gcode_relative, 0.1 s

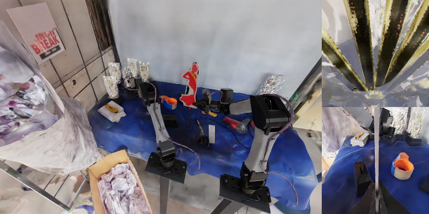R 351 119 182, 7 97 -22, 100 -7 -1, 3. L 492 653 84, 51 79 -36, 83 -56 -5, 75. Camera -369 103 765, 71 24 -66, 32 -95 0

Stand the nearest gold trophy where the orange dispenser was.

T1 G91 G1 X0.0 Y0.0 Z0.0 A0.0 B0.0 C0.0 S0.0
T2 G91 G1 X-0.3 Y-0.7 Z5.2 A0.0 B-0.2 C0.0 S34.0
